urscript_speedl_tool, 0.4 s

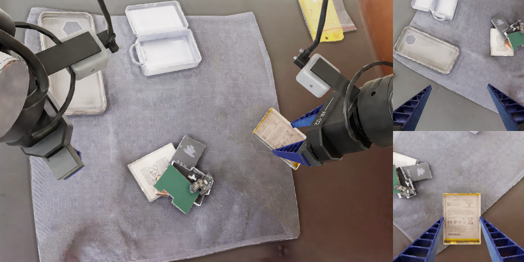R 373 651 294, -36 92 16, 58 9 81, 63. L 30 629 265, 40 86 31, 61 0 -79, 103. Camera 711, 30 87 38, 94 -33 0

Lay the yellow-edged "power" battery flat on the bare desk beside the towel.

speedl(in_tool([-0.087, 0.102, -0.030, -0.21, 0.00, 0.20]), a=5) # right
rq_move(202) # right
speedl(in_tool([0.000, 0.000, 0.000, 0.00, 0.00, 0.00]), a=5) # left
rq_move(0) # left
